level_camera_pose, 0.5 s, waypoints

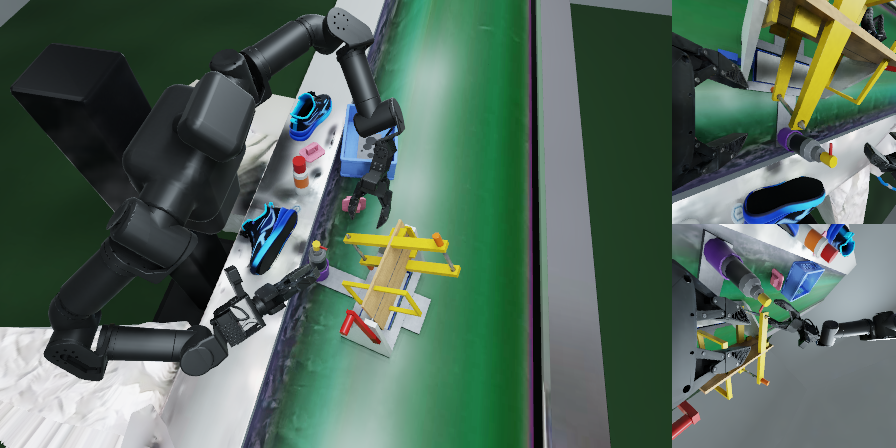R -68 980 448, 79 5 61, 46 -70 -54, 40. L 85 1090 662, -21 84 -51, -92 0 39, 80. Camera 1197, -1 86 52, 100 1 0
R483745362579505561546430446040 L521773416479584449408500539080

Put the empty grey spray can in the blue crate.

R476751377571534561568490427038 L493767409478568430405501530080
